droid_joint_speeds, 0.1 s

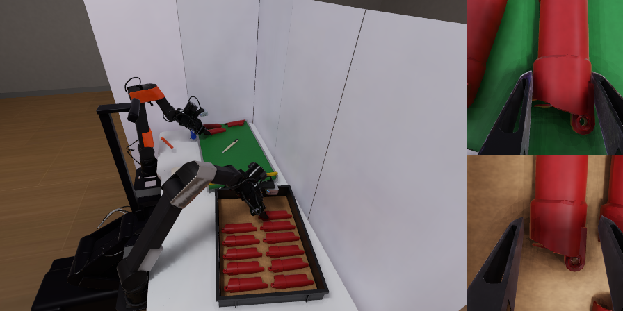R joints 21 125 -94 25 -15 24, 477 -189 37, 56 -7 -83, -11 -99 0, 48. L joints 14 90 -28 -25 0 -2, 338 423 63, 73 21 -65, 29 -96 1, 40. Camera 220 -787 781, 17 79 -59, 98 -22 0

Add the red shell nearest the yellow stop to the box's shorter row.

[0.00, -0.03, -0.35, 0.38, 0.02, -0.01, 0.38, -0.47, -0.28, -0.08, 0.13, 0.41, -0.26, 1.00]
